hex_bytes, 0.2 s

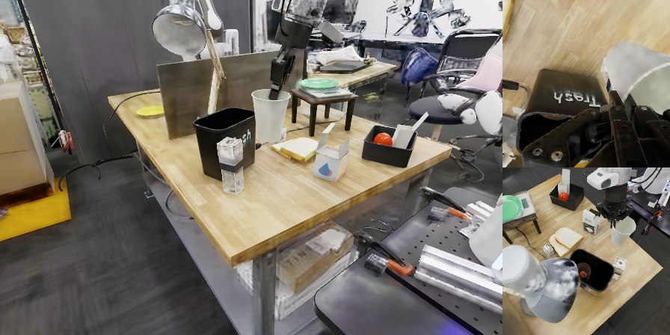R 54 184 690, -28 96 -3, -35 -13 -93, 7. Camera 447, -1 49 87, 100 2 0

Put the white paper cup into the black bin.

5887637538297B88A6FFF
